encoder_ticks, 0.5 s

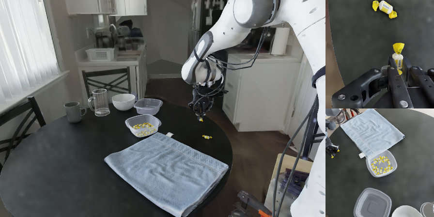R joints -23 37 -12 -105 11 139 10, 524 -363 80, -3 1 -100, 77 64 -2, 15. Camera 125 546 562, 53 -75 -40, -82 -57 -2
1787,2472,1908,854,2171,3632,2162,15

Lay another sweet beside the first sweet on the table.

1761,2554,1933,871,2200,3714,2129,0
